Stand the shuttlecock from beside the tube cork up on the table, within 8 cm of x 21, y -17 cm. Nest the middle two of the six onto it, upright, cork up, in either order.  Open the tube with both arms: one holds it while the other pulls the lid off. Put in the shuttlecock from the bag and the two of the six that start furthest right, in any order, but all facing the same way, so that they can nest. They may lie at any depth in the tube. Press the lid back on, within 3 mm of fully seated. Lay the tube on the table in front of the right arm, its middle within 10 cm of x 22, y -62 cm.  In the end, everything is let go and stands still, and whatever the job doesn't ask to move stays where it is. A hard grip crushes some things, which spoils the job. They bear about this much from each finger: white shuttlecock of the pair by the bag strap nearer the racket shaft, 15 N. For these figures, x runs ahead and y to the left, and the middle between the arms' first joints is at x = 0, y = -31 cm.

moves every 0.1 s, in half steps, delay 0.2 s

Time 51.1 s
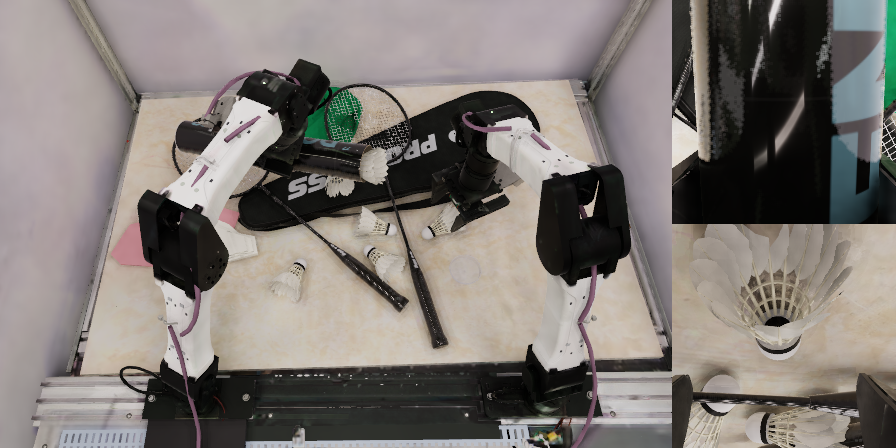C561 R546725378495600499541501409070 L462693395462584539525468592063

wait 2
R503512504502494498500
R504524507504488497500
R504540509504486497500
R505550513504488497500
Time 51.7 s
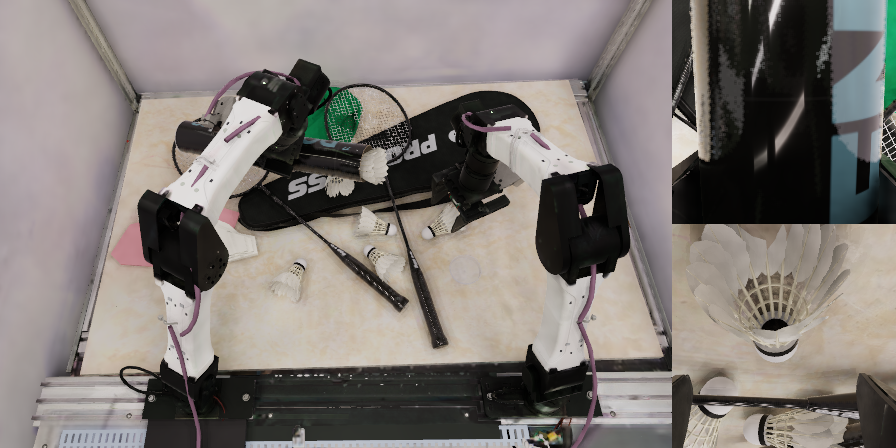C561 R546726378496600498542500409070 L462693395462584539525468592063

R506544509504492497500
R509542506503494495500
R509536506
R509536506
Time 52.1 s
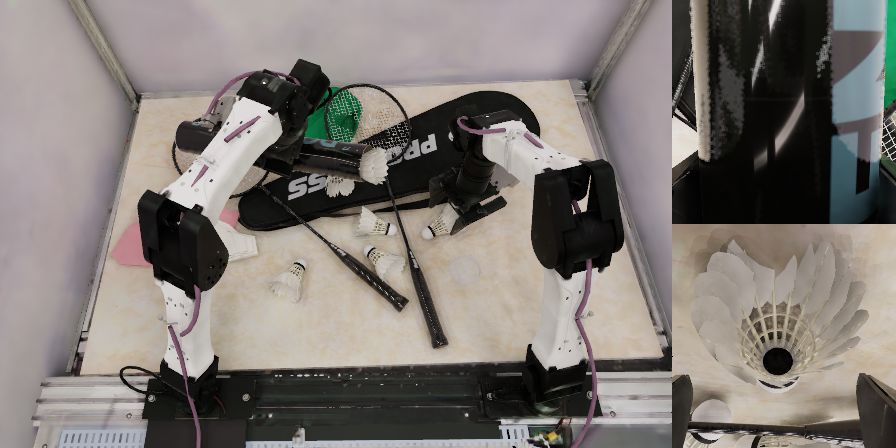C561 R547731379496600498546500411070 L462693395462584539525468592063

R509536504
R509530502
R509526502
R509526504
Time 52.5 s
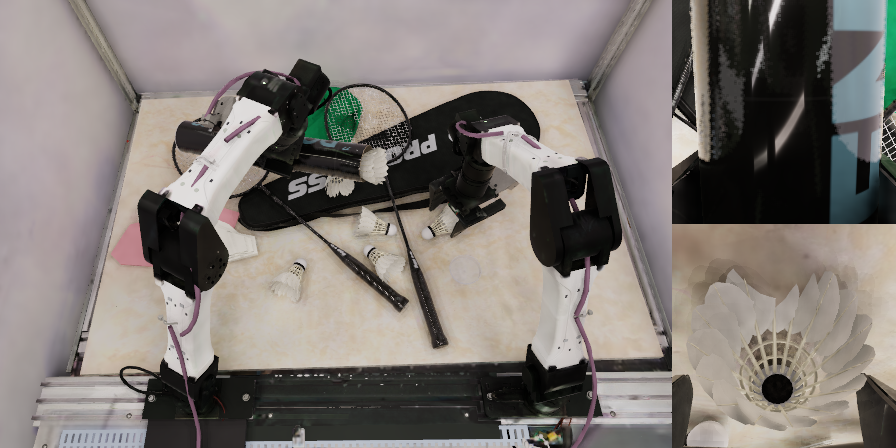C561 R547734379496600498547500412070 L462693395462584539525468592063

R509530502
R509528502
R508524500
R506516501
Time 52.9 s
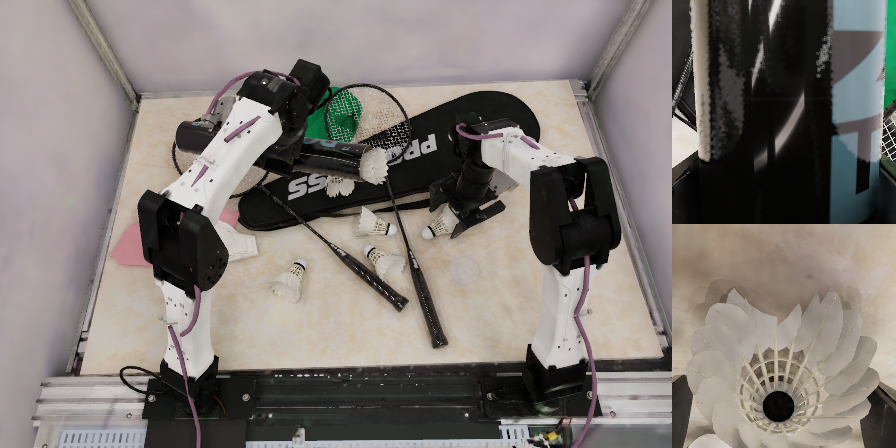C561 R548737380496600499547501412070 L462693395462584539525468592063

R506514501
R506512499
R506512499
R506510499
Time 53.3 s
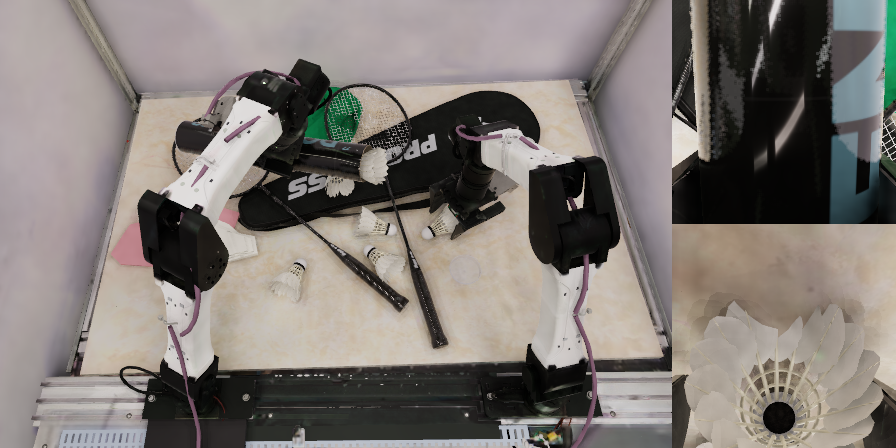C561 R548737380496600499547501412070 L462693395462584539525468592063

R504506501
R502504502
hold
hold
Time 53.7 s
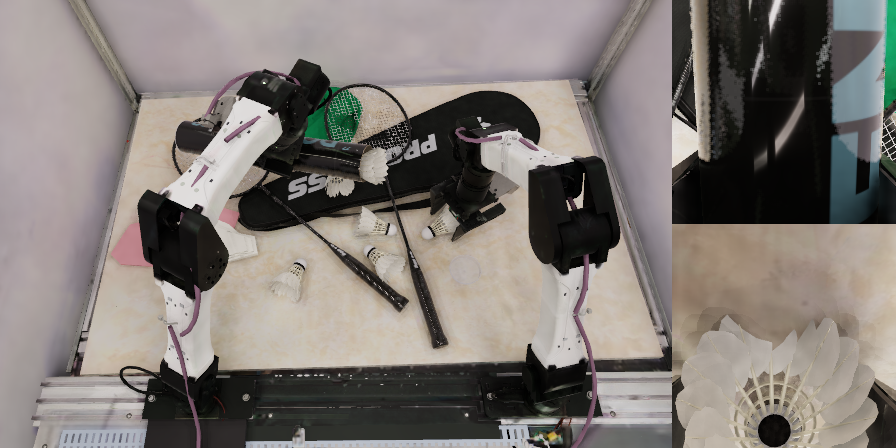C561 R548739380498600500547501412070 L462693395462584539525468592063

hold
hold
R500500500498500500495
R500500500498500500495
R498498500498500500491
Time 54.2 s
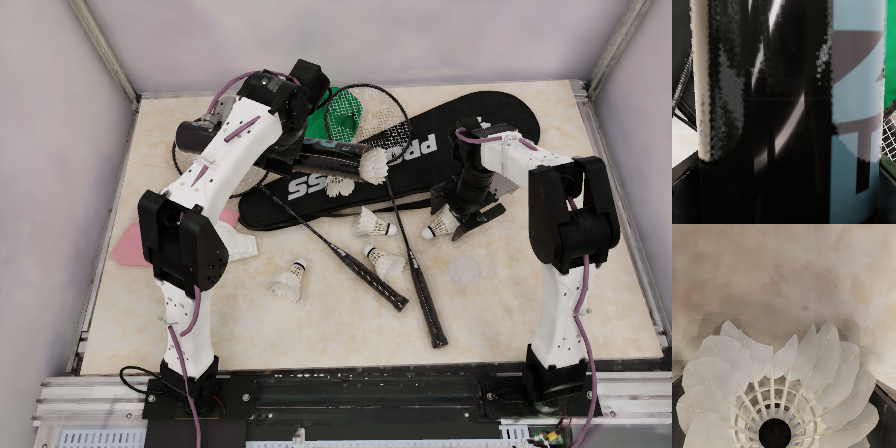C561 R549739380498600500547501412068 L462693395462584539525468592063

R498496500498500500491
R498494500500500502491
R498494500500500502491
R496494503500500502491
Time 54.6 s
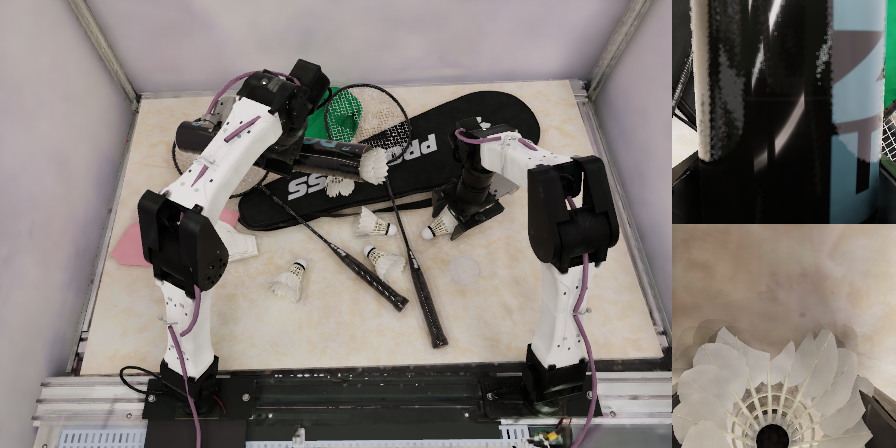C561 R549740380498600499547500412057 L462693395462584539525468592063

R496494503500500502491
R496494503500500502491
R496494503500500502495
R498496500500500502495
